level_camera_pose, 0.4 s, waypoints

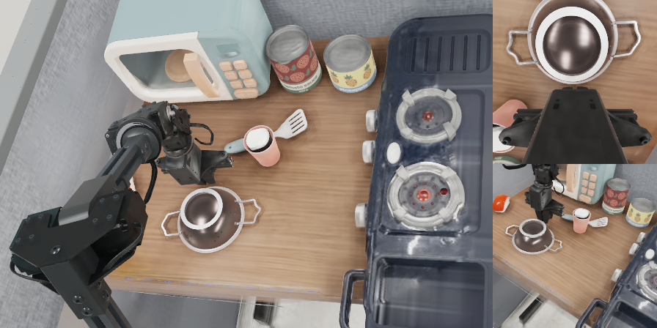R -301 735 414, 0 100 4, -100 -1 5, 4. Camera 762, -27 83 48, 95 31 0
R425684353500600504400499505004

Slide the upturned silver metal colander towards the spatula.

R425685351500600500400500504004
